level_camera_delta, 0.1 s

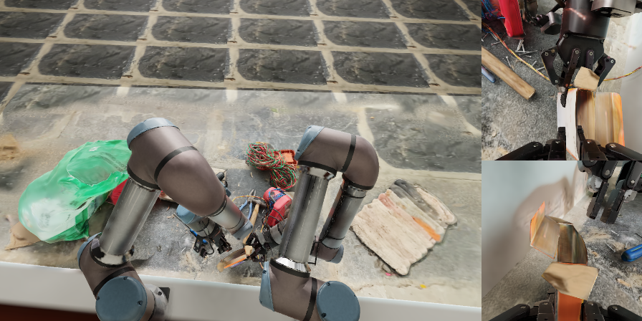R 42 1217 335, -71 64 -28, -36 0 93, 27. L -35 1137 346, 45 88 -16, 27 -30 -92, 14. Camera 1308, 1 82 57, 100 -2 0

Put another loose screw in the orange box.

R500500500500500500473 L497495506500500500501
